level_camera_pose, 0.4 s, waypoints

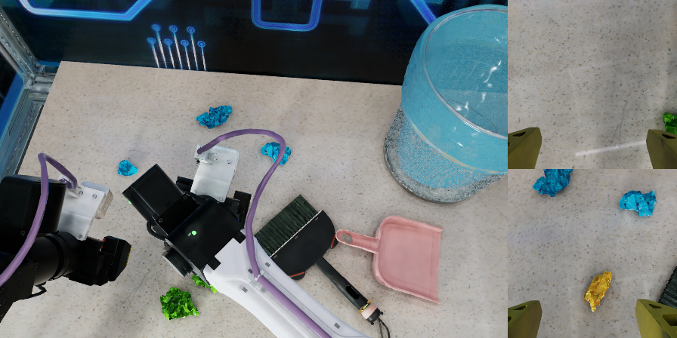R -60 636 268, 11 74 66, 97 6 -23, 63. L -241 617 174, 11 92 39, 96 0 -26, 70. Camera 759, 1 90 44, 100 -1 0
R485659317511574566597506477063 L440654293511592539596500474070

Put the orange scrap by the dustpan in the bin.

R486666316516576562597500475063 L439653293510591540597500474070
